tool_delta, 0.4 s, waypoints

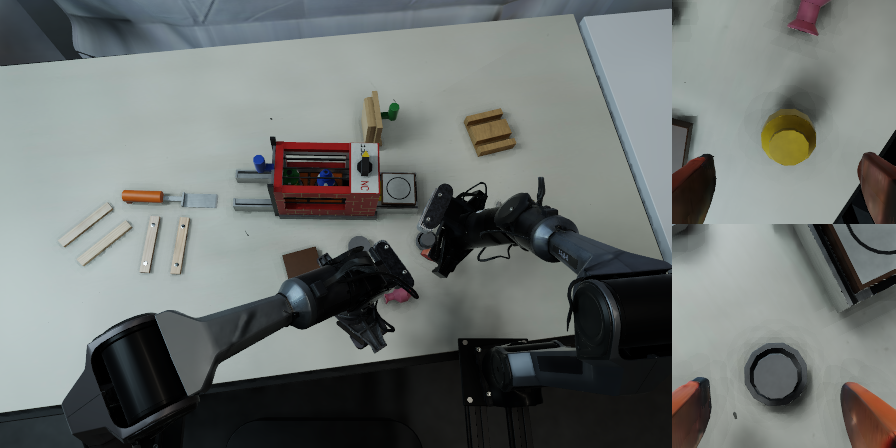R 202 825 266, -33 93 19, 49 -1 87, 66. L 40 793 129, 0 100 0, 53 0 -85, 77. Camera 869, 2 94 33, 100 -2 0

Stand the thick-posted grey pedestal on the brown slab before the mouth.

R498499530502499499499 L500500500500500500499
